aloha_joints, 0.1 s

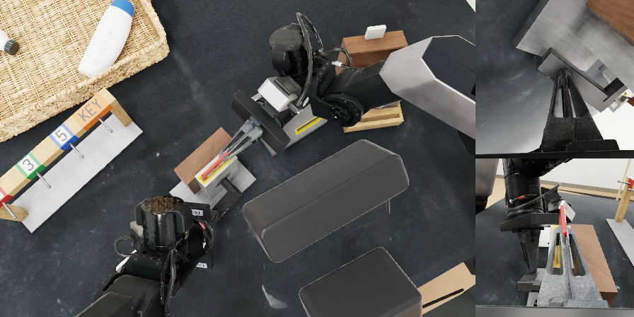R joints 31 111 -69 -36 75 -31, 336 17 154, -25 96 9, 97 25 1, 4. L joints -41 87 -44 -6 4 -91, 277 81 43, 28 -52 -81, 77 -38 51, 0. Camera 199 76 817, 18 -10 -98, -49 -87 0
[-0.710, 1.517, -0.767, -0.101, 0.066, -1.592, 0.00, 0.537, 1.936, -1.204, -0.637, 1.301, -0.543, 0.04]

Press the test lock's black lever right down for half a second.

[-0.711, 1.507, -0.773, -0.077, 0.074, -1.595, 0.00, 0.537, 1.934, -1.198, -0.626, 1.288, -0.542, 0.00]
